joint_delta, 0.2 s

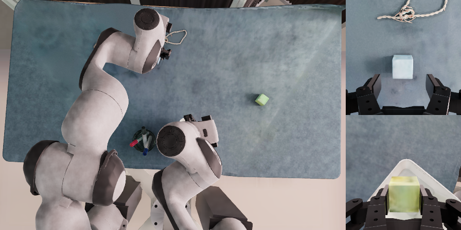R joints 18 -12 16 -145 -15 128 68, 381 -57 221, 8 -25 -97, -94 -33 0, 32. L joints -4 39 -7 -94 6 133 -45, 676 132 90, 0 0 -100, -23 -97 0, 57. Camera 365 20 1170, 8 1 -100, 12 -99 0

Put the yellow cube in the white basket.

R504488503487503501502468 L500500500500500500500501
